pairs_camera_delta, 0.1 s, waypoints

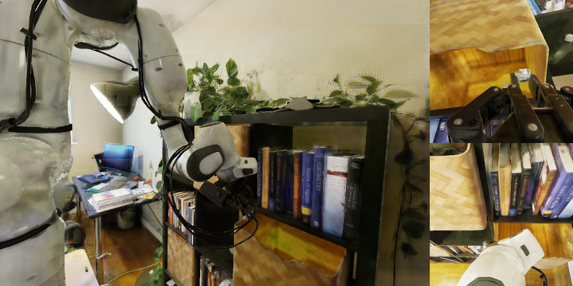R 113 249 595, 36 88 30, -52 -7 85, 21. Camera 653, 2 -100 -7

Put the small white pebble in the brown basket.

position x=+41 y=+15 z=-6 rotation rx=+0.5 ry=+2.7 rz=-0.9 grip=-21
